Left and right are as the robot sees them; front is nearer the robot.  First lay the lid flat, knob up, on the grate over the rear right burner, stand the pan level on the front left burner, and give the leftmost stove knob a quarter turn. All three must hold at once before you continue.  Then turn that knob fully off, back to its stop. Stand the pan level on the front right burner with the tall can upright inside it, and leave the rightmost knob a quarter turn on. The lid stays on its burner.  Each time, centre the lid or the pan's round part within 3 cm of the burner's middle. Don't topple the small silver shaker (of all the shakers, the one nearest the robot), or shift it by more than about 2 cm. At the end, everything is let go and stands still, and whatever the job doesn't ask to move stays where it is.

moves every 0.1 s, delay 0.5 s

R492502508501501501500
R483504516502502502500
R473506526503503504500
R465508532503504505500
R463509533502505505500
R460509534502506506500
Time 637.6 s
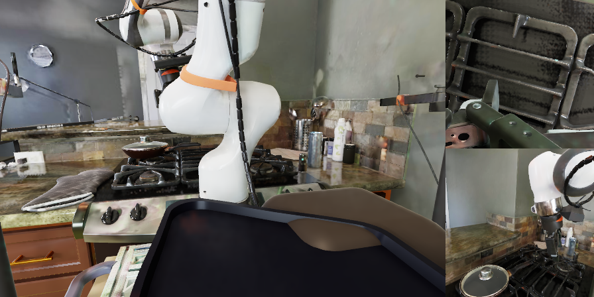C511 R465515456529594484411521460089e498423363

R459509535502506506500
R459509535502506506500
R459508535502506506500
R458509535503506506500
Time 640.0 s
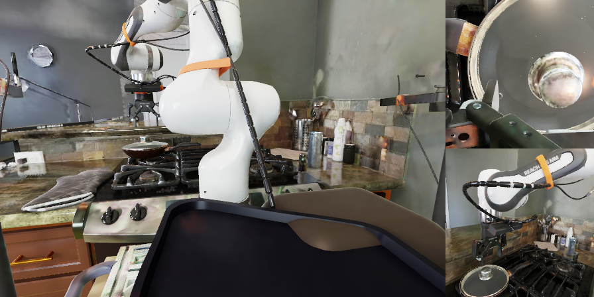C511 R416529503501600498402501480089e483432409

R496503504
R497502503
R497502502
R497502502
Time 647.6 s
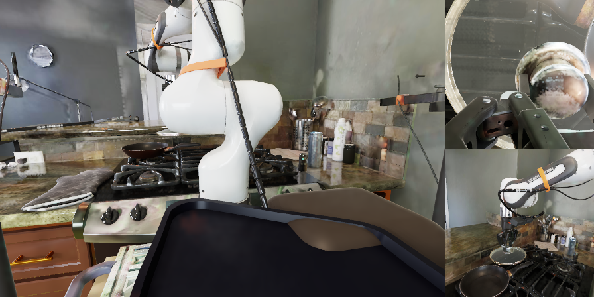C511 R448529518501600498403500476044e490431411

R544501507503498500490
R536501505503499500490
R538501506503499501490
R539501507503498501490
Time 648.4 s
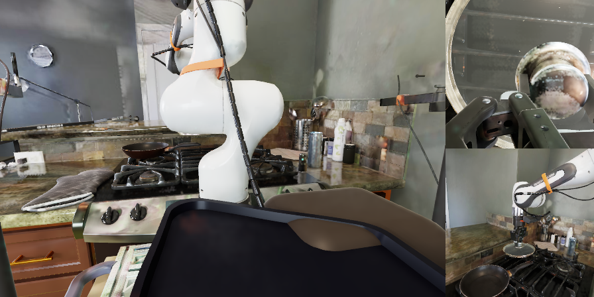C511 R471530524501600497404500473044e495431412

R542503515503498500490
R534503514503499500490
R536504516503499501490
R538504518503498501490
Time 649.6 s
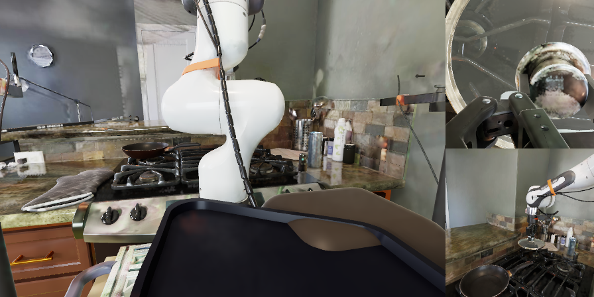C511 R505530530500600498405500468044e502433415

R531527517502498500490
R527524516503498500490
R522524514503499500490
R516522512503499500490
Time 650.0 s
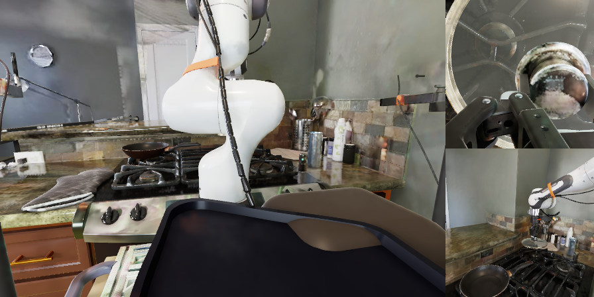C511 R515533533500600498406499467044e505435418

R512520511
R510518510
R508512509
R507511508
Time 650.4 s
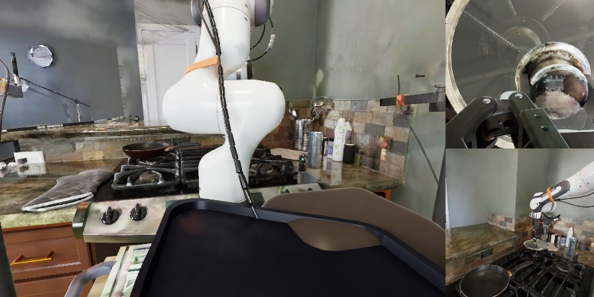C511 R523540535500600497406499465044e507438423

R506510507
R506511507
R506512506
R506513506
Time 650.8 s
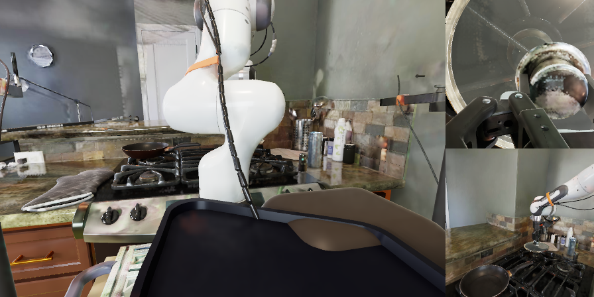C511 R526545536499600497407499464044e508440425

R506511505
R506509505
R506506504
R505504504503500499522
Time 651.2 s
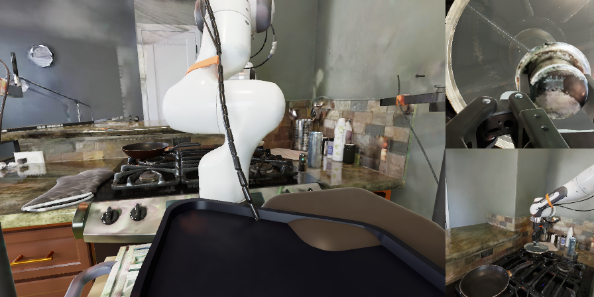C511 R526547537499600498407499464044e509441426

R505503504503500499522
R505503504503500499522
R504504501502500499515
R502505498500500500507
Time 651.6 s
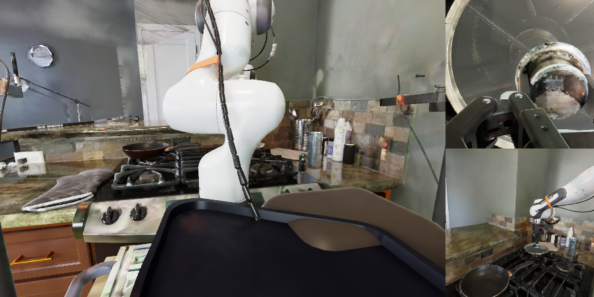C511 R526550537499600497407499464044e509442427

R500505497
R499505497
R498504498
R499503499
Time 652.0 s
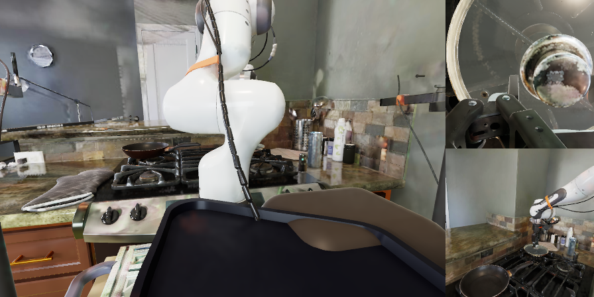C511 R527549539500600500407500464062e509442427

R499502500
hold
hold
hold
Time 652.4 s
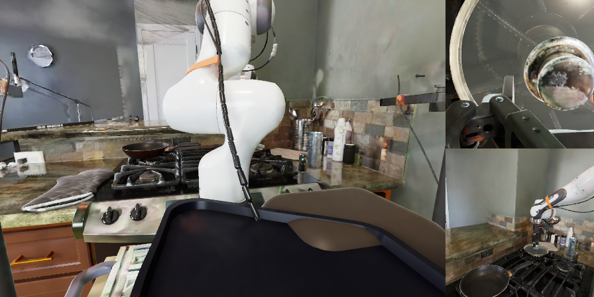C511 R528550538500600500407500464066e509442427

hold
hold
hold
hold
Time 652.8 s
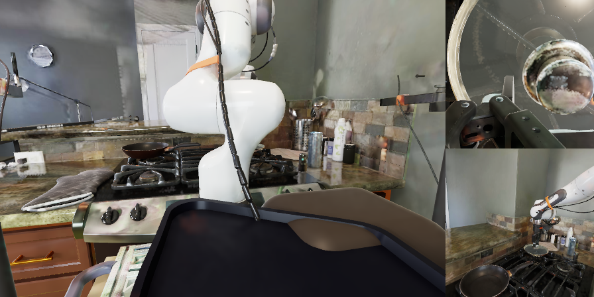C511 R528551538500600500407500464066e509442427

R500487500
R500474500
R487459498499500502467
R474448493498499504467
R461457488496498505469
R453470485495497506479
R449485484494497507488
R463494486495498506500
R464496486495499506500
R463496485495499506500
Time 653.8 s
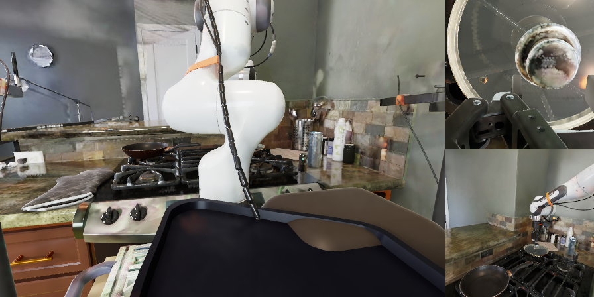C511 R524542539498600500407498463049e508441426

R457496483494499507500
R465496484495499505500
R464495484495499505500
R461495483495499505500
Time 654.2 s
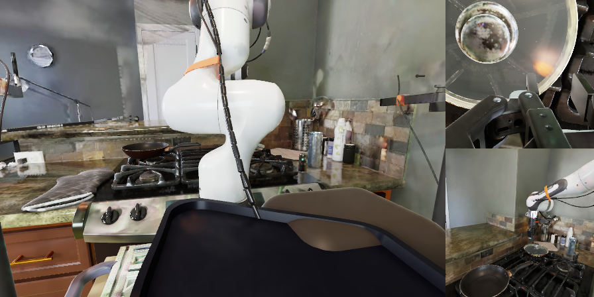C511 R511538538492600498409491460032e505439424

R456495482494499506500
R465495483495500504500
R464495483494500504500
R462495483494500505500
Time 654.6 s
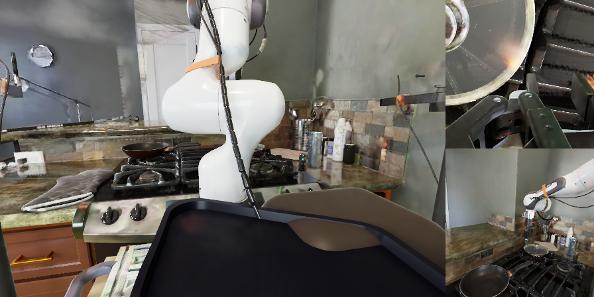C511 R499538536485599494411484458032e504439424

R456494482494499506500
R467495485495500505500
R465496485495500505500
R463496485494500505500
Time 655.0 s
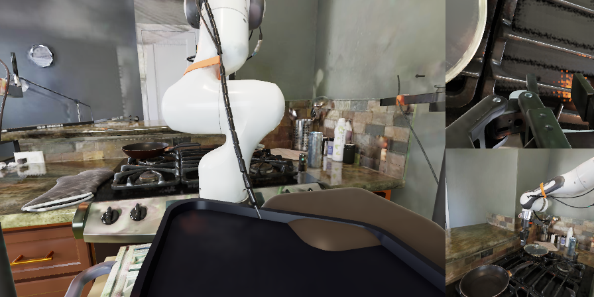C511 R488538534480598491413478456032e502439424

R457496484493500506500
R466497487494500504500
R464499488494500504500
R462500488494499505500
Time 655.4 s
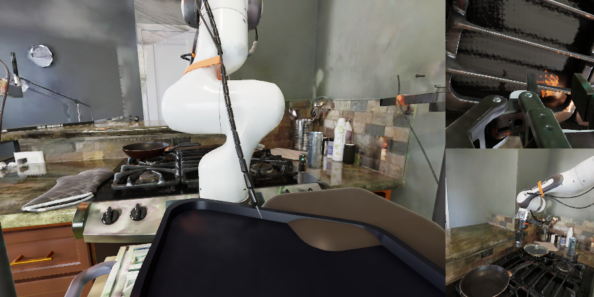C511 R476537531475596488415472455032e500439424

R456500487494499506500
R466499490494500505500
R467500491494500504500
R470501492495500504500
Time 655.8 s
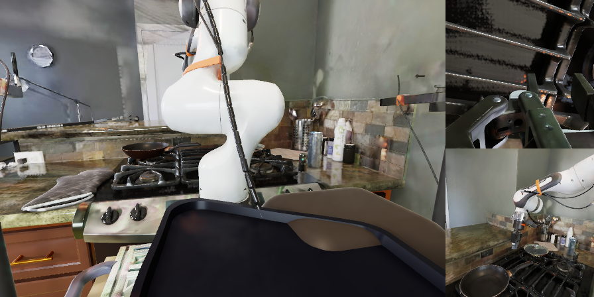C511 R465537528469594485418466454032e499439424

R470501493495500504500
R471501494495500504500
R475500496496500503500
R480499498496500503500
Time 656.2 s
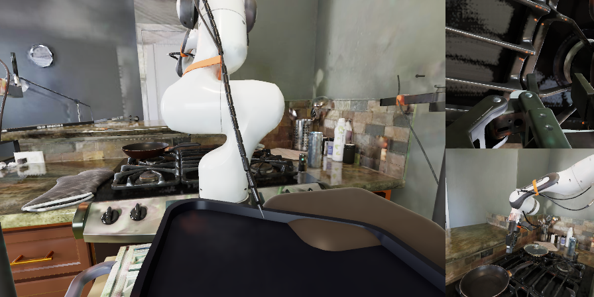C511 R453539525465592481421460454032e497440425

R484498500497501502500
R486498500497501502500
R487498500497501502500
R487498500497501502500
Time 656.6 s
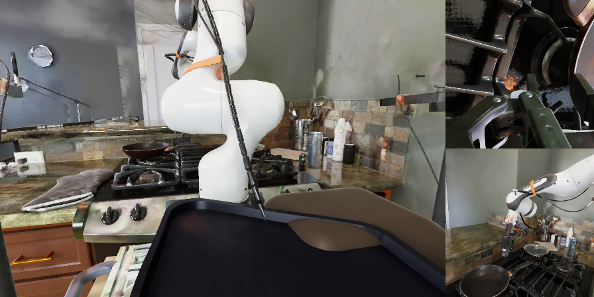C511 R445540523461589478424455453032e496441426

R487498501497501502500
R488497501
R491496501
R494496501
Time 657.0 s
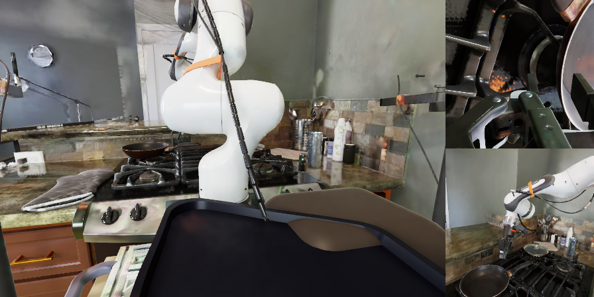C511 R441541522459588476425453453032e495442428

R496495502
R496495502
R497495502
R497495502
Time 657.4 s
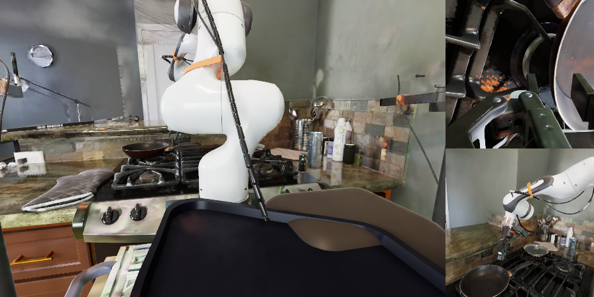C511 R438542522458587475426451454032e495443429

R497496501
R499497500
R501498498
R503499498
R504500499
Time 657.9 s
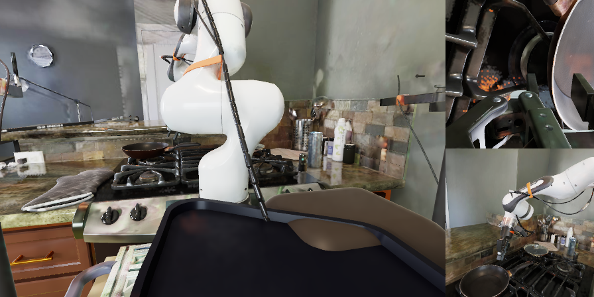C511 R437542522457587475426451454032e495443429

R503500499
R502500499
hold
hold
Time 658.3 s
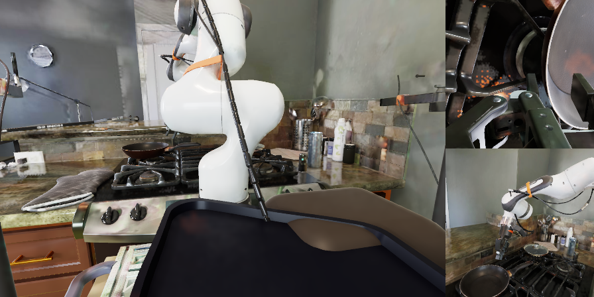C511 R436541522457586474426450455032e495444429

hold
hold
hold
hold
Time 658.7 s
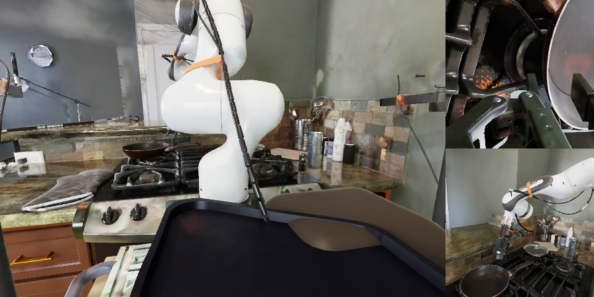C511 R436541522456586474426449456032e495444429

hold
R494510497
R488520495502500501500
R483530492
R480537491
